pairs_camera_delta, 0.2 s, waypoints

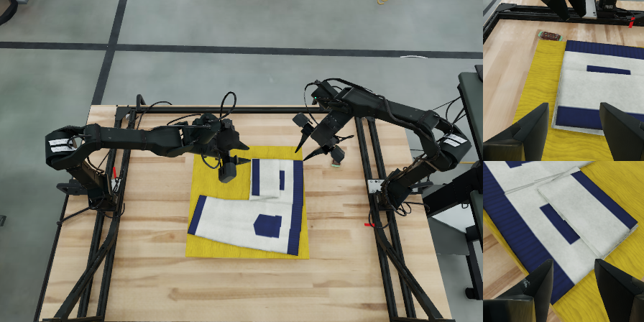R 187 -22 962, -61 68 40, -72 -69 9, 31. L 14 -19 944, 84 17 52, 8 90 -42, 37. Camera 1041, 0 -41 -91

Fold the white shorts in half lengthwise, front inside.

R: position x=-2 y=-1 z=+3 rotation rx=-3.8 ry=+1.8 rz=+8.7 grip=+1 | L: position x=+20 y=+0 z=+12 rotation rx=+0.1 ry=+1.6 rz=+0.0 grip=-1
